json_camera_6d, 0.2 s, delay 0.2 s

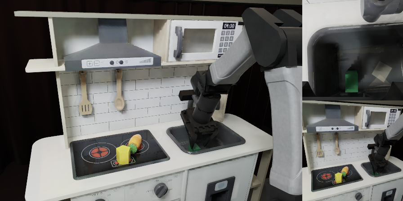R 158 148 759, -13 70 70, 96 -9 27, 44. Camera 412, 3 -93 -37
{"arm": {"position": [0.158, 0.148, 0.759], "rotation": [-0.250, -0.706, 0.663, 0.959, -0.085, 0.271], "gripper": 0.044}}

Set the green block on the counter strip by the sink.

{"arm": {"position": [0.157, 0.140, 0.764], "rotation": [-0.260, -0.720, 0.644, 0.954, -0.089, 0.285], "gripper": 0.044}}
